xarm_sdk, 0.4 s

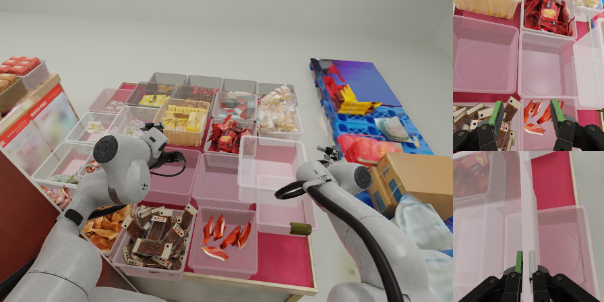R 563 -304 376, 60 23 -76, -1 -95 -30, 12. L 465 234 512, 60 -21 -77, 3 -96 28, 65. Camera -101 3 1191, 68 3 -73, 8 -100 3
right.set_servo_cartesian([562.9, -303.7, 375.9, -158.8, -34.9, -12.9])
right.set_gripper_position(109)
left.set_servo_cartesian([465.1, 233.5, 511.8, 160.0, -34.4, 13.6])
left.set_gripper_position(608)

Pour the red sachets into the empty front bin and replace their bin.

right.set_servo_cartesian([618.9, -356.7, 381.3, -160.8, -36.3, -9.0])
right.set_gripper_position(0)
left.set_servo_cartesian([465.8, 227.0, 506.3, 160.6, -33.4, 12.2])
left.set_gripper_position(611)
